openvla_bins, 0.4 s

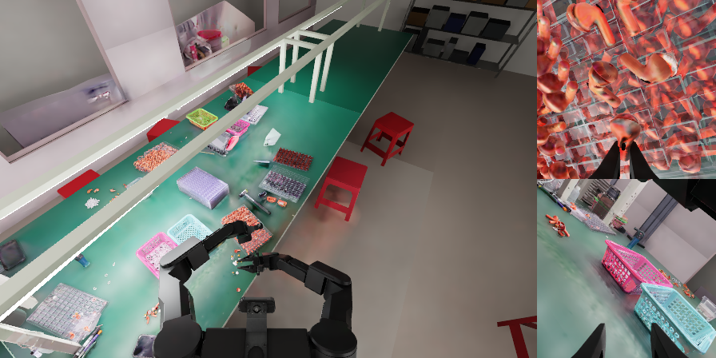R -136 401 1138, -99 4 -15, -5 -100 5, 28. L -120 300 1280, 9 40 91, 30 86 -41, 6. Camera 1215, 1 -66 -75

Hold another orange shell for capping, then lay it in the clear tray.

128 128 128 128 128 128 72 128 127 128 128 128 128 0
